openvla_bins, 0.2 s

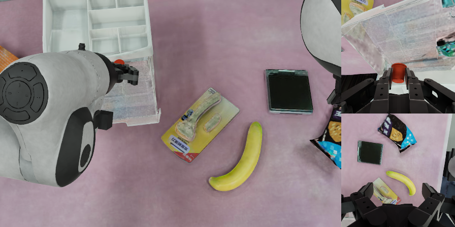R 255 -62 650, 1 45 89, 10 89 -45, 85. L -104 -86 766, 21 -19 96, -97 -16 18, 22. Camera 860, 0 -45 -89

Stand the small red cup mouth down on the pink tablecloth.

128 128 128 128 128 128 255 126 127 122 128 128 128 1
